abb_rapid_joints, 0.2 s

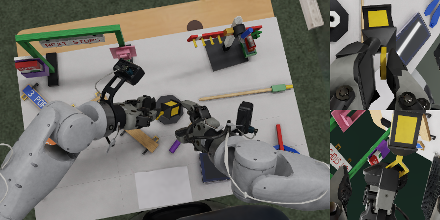R joints -57 -47 34 -134 99 16 -69, 363 -44 243, 62 38 -69, -77 15 -62, 65. L joints 48 -51 -43 -104 7 5 -59, 389 22 226, 11 -72 -69, -57 -61 54, 5. Camera 225 27 1186, 17 -3 -99, -17 -98 0
T_ROB_R: MoveAbsJ [-57.1,-47.4,34.2,-134.5,98.9,16.4,-69.0], vmax, fine, tool0;
T_ROB_R: g_MoveTo 65.2;
T_ROB_L: MoveAbsJ [48.0,-51.4,-42.6,-104.3,7.0,5.5,-59.2], vmax, fine, tool0;
T_ROB_L: g_MoveTo 5.1;

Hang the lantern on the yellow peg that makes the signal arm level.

T_ROB_R: MoveAbsJ [-56.9,-47.6,33.5,-134.5,98.3,17.0,-68.9], vmax, fine, tool0;
T_ROB_R: g_MoveTo 65.5;
T_ROB_L: MoveAbsJ [47.0,-52.3,-42.5,-103.7,6.7,6.5,-59.8], vmax, fine, tool0;
T_ROB_L: g_MoveTo 0.0;
